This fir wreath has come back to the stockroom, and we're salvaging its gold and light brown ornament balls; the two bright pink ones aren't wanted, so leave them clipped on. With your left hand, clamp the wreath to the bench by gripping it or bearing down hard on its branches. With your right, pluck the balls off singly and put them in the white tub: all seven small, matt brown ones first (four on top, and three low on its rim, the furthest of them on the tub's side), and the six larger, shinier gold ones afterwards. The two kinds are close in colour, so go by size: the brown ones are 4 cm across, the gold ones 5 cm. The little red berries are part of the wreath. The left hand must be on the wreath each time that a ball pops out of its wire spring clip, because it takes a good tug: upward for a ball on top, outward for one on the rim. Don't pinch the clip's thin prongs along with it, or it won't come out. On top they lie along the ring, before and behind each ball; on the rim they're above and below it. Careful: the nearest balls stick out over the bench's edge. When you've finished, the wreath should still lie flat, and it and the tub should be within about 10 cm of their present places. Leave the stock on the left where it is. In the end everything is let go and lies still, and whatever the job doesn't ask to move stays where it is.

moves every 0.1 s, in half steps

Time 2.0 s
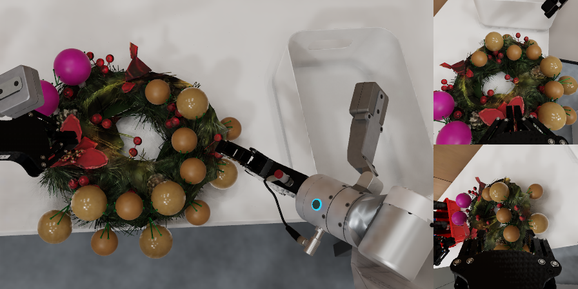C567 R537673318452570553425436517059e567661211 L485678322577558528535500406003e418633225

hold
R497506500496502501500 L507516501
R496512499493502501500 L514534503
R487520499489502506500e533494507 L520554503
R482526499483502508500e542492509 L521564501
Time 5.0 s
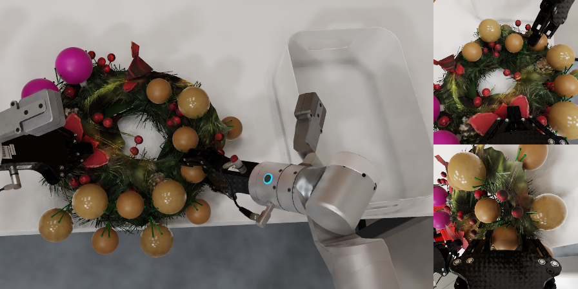C567 R525694320445576534435435539038e580654220 L489691323578556528532503405001e426635228

R499500499500500500463 L472550483490496510505
R497500497500500500463 L472550483490496510505
R499500499500500500463 L472550483490496510505
R494486500 L472550483490496510505
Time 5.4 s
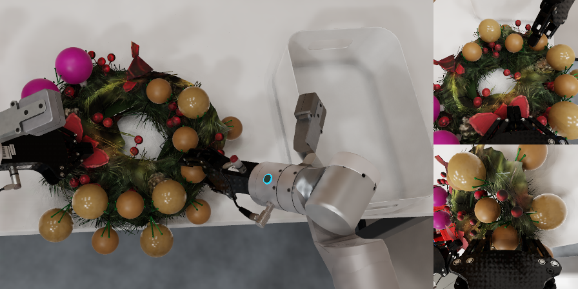C567 R525694320445576534435435539038e580654220 L489691323578556528532503405001e426635228

R492470503 L472550483490496510505
R503434511507500493490e524482516 L472550486490496510505
R516404521517500486490e537474520 L472550486490496510505
R551408540526500475490 L472550486493496510505
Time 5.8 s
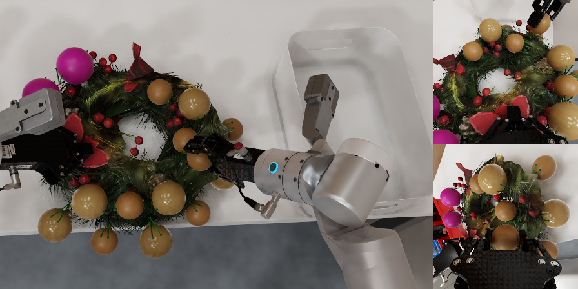C567 R527682322451578539430438536038e584651223 L489691323578557527532502405001e427634228

R571422551528502472490 L470550484493496510505
R589452564530502470490 L470550484493496510505
R596476568530502470490e552466510 L472550486493496510505
R603502567527504470490e549470504 L472550486493496510505
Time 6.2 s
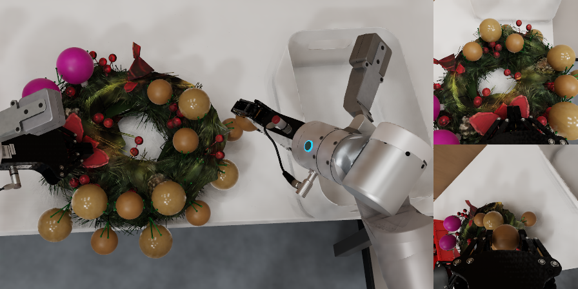C567 R541673334465577554420446526038e591646225 L489691323578556528532502405001e427634228

R606510567527504468490 L470550484493496510505
R600516564526502469490 L470550484491496511505
R600516564527502470490 L472550486491496511505
R599516562524504473490 L472550486491494508505
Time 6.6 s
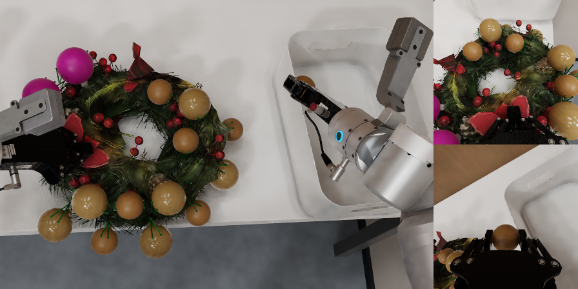C567 R562675348483569570410461517038e597641225 L489691323578556528532502405001e427634228

R593516557521504473490 L470550484491494508505
R568508543516502479490 L470550484491496511505
R545506526510500487490 L472550483491496511505
R521500513506500494490 L472550483490496510505
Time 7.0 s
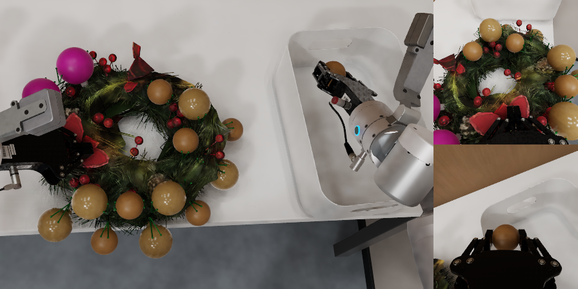C567 R576678357494562578405473514038e600638226 L489691323578557528532503405001e426635228

R511502503 L470550484491496508505
L472550486491496508505
L473550484490496510505
L472550483490494510505
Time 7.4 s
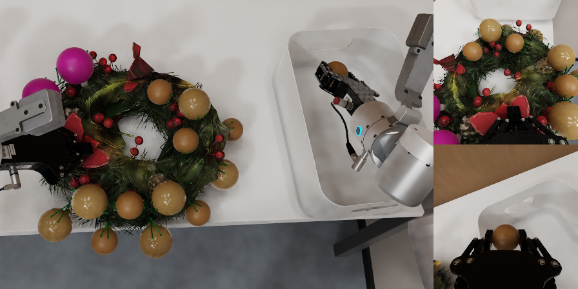C567 R577678357494562579405473514038e600638226 L489691323578557528532503405001e427635228

L470550484490494510505
L472550483493496510505
L472550483491496508505
L472550483491496508505
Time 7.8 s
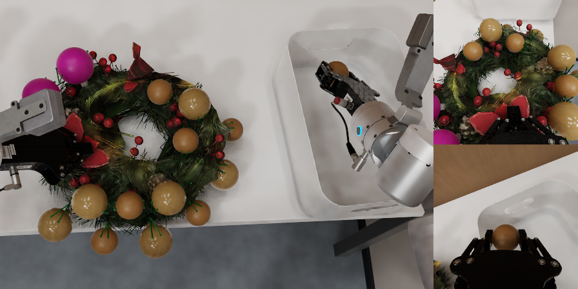C567 R577678357495561579405473514038e600638226 L489691323577557528532503405001e426635228

L473550484491496508505
L473550484490496510505
R503522503 L472550483490496510505
R506546506 L472550483490496510505
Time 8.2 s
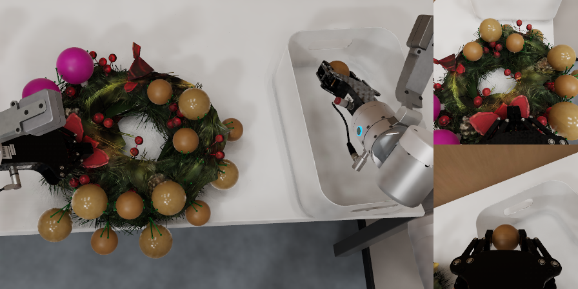C567 R578680358495561579405473514038e599639227 L489691323578557528532503405001e426635228

R511586506 L473550484491496508505
R513612507 L473550484491496508505
R514612503 L472550483490496510505
R511598503 L472550483490496510505
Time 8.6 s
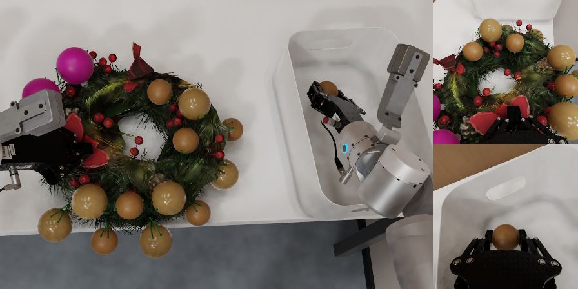C567 R581700360495561579405473514038e595640229 L489691323578556528532503405001e426635228

R507564504 L473550484490496510505
R503542503 L473550484490496510505
R499516504499502501514 L472550483490496510505
R497506500499502501513 L472550483490496510505
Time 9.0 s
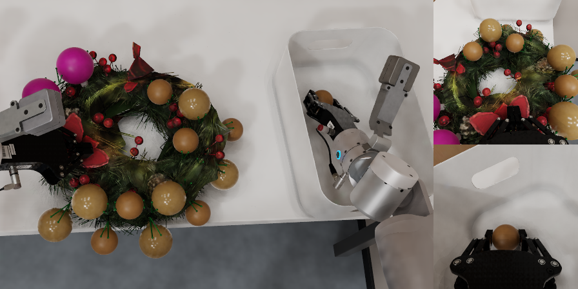C567 R582707360495562579405473515043e591640231 L489691323578556528532503405001e426635228

R496500501501500501511 L473550484490496510505
L473550484490496510505
R499504499 L472550483493496510505
R497504497 L472550483493496510505
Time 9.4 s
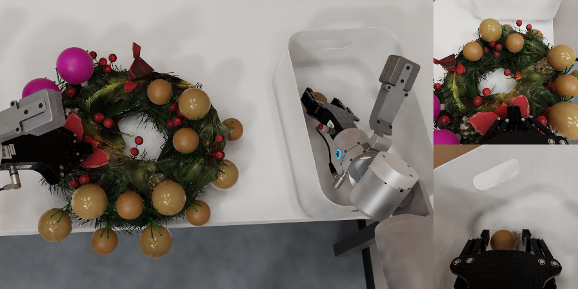C567 R582707361495561579405473515049e591640231 L489691323578556528532503405001e427635228

R497502497 L473550484490496510505
R497480500 L473550484490496510505
R499458501 L473550484490496510505
R501418501 L473550484490496510505
